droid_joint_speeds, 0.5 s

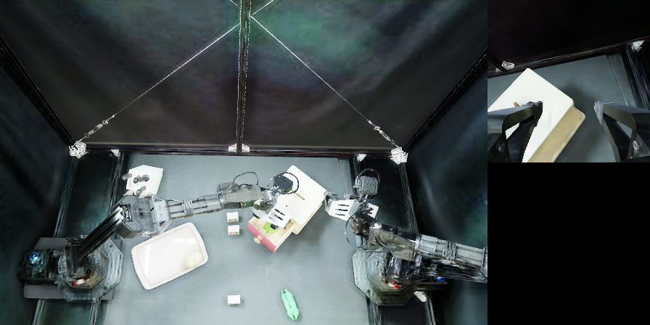R joints -23 -41 63 -55 47 108, 204 -301 166, 74 21 -63, 0 -95 -31, 63. L joints 16 41 -31 -7 62 -34, 140 -109 83, -2 -33 -94, 61 74 -27, 33. Camera -224 14 1255, 44 -2 -90, 1 -100 3

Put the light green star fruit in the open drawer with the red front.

[0.00, 0.00, 0.00, 0.00, 0.00, 0.00, 0.00, -0.02, 0.00, 0.05, 0.07, -0.08, -0.06, 1.00]
